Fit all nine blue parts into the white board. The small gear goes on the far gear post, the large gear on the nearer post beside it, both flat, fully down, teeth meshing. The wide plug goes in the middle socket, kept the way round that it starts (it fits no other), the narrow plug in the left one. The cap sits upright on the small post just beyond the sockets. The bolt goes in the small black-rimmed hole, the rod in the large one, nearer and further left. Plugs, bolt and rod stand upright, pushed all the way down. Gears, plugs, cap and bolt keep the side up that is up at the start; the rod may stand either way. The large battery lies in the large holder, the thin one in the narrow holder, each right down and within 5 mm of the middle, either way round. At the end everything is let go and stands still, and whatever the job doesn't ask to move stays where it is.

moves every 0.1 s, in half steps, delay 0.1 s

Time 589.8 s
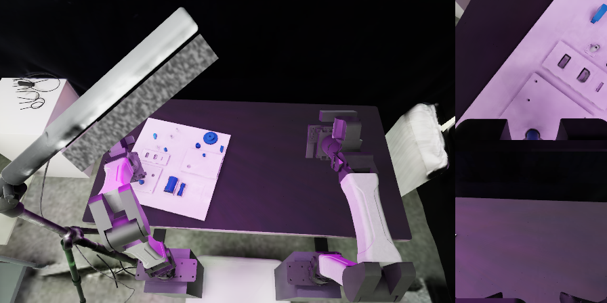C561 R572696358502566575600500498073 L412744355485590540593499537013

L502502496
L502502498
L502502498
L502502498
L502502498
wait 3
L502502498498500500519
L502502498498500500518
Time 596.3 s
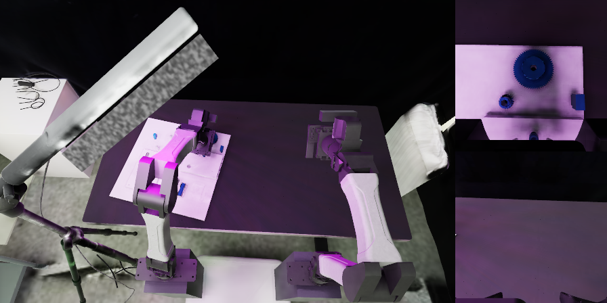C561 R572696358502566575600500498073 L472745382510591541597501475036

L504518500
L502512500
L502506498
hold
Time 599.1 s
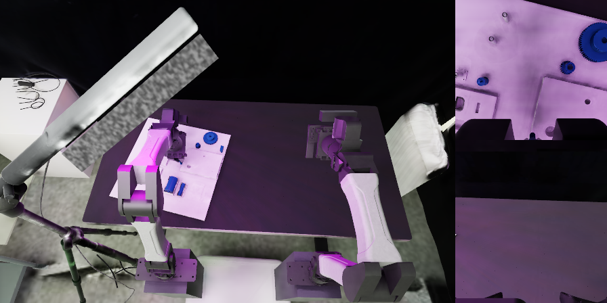C561 R572696358502566575600500498073 L449740371503595530600498498010

L413474470500474504491
L413474468498474504491
L415474468498476504491
L439474482502484506491
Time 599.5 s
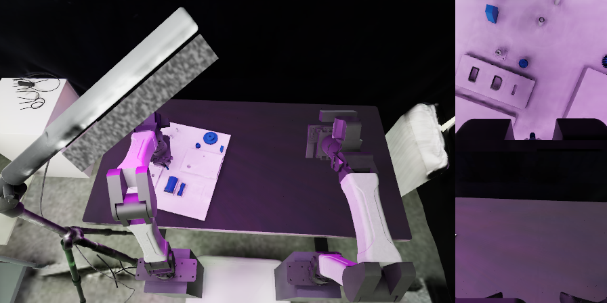C561 R572696358502566575600500498073 L436740366499597525599498512010

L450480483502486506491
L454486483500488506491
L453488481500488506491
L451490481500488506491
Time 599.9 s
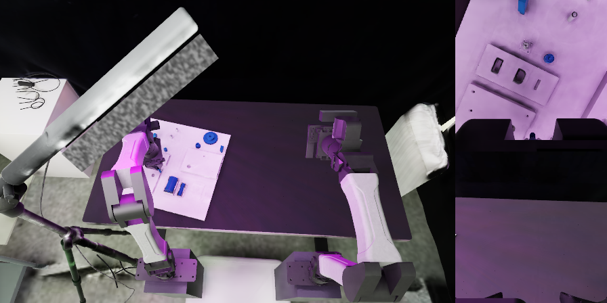C561 R572696358502566575600500498073 L429741364498597523598498519010

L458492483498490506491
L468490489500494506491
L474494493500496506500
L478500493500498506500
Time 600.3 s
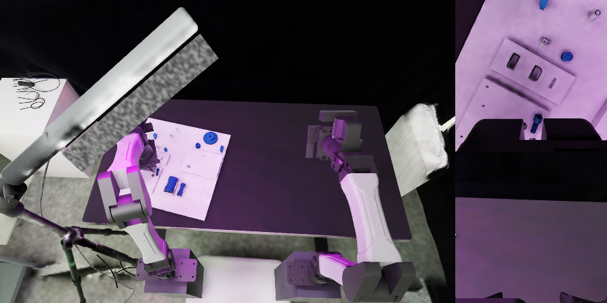C561 R572696358502566575600500498073 L426742362497598522597498523000

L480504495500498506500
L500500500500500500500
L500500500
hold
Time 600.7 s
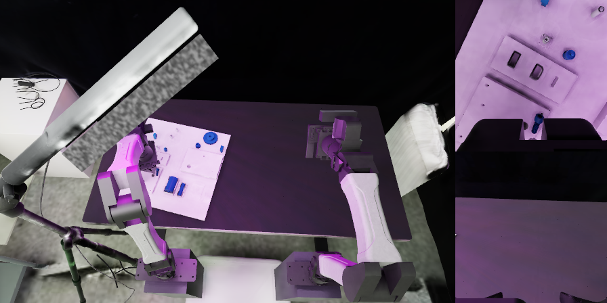C561 R572696358502566575600500498073 L426743361498598521597497524000

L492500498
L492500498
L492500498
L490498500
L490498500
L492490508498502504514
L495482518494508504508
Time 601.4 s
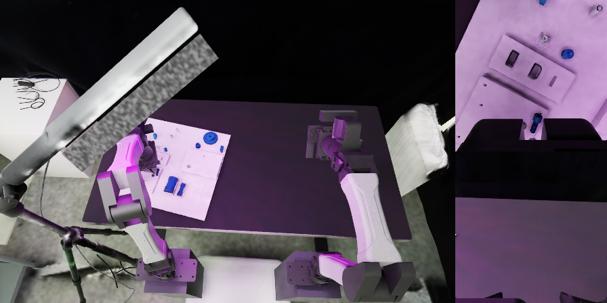C561 R572696358502566575600500498073 L426743361498598521597497523000

L493476522490512504514
L491468530492516506500
L495468530490518506517
L497470528490520506505
